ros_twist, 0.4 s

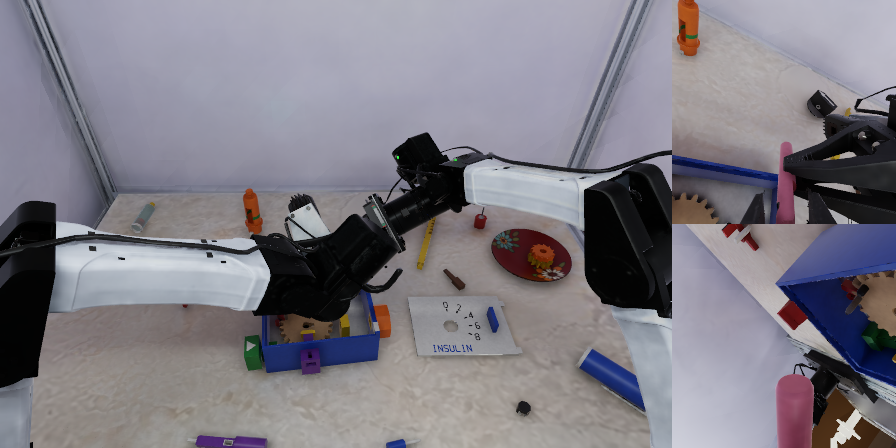R 368 -2 169, -19 87 -45, -59 -47 -66, 11. L 334 13 188, 89 -5 -44, 17 -88 45, 22. Camera -169 10 665, 77 0 -64, 0 -100 0

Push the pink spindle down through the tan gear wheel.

right_twist: {linear: {x: 0.002, y: 0.002, z: 0.004}, angular: {x: 0.00, y: -0.01, z: -0.01}}
right_gripper: {position: 0.004}
left_twist: {linear: {x: -0.001, y: 0.001, z: -0.003}, angular: {x: 0.00, y: -0.01, z: 0.00}}
left_gripper: {position: 0.001}
